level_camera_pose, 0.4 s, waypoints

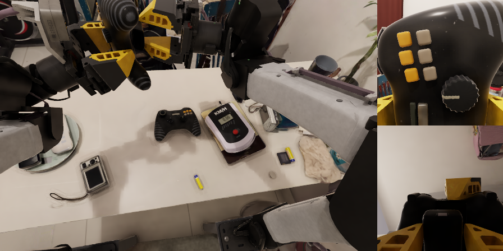R -58 228 309, -100 -7 1, -7 98 -18, 35. L -99 235 279, 87 -23 44, 43 -12 -90, 71. Camera 578, 7 88 46, 100 -8 0
R486557327400493501493598482035 L475559320587477544543488410071

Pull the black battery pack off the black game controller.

R483561328400495499496598479028 L475559320587477544543488410030
